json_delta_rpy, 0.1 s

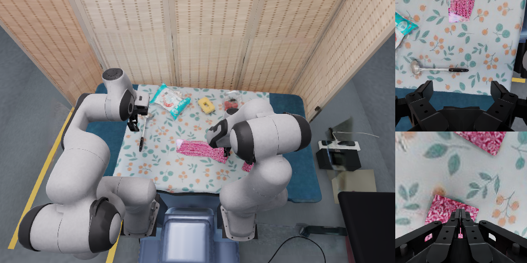R 291 -191 40, -25 1 -97, -97 1 25, 1. L 330 249 315, 2 -2 -100, -100 -1 -2, 85. Camera -179 -42 1205, 46 1 -89, 3 -100 0

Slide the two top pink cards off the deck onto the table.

{"right": {"position": {"x": 1.3, "y": 0.9, "z": -3.9}, "grip": 0.00}}
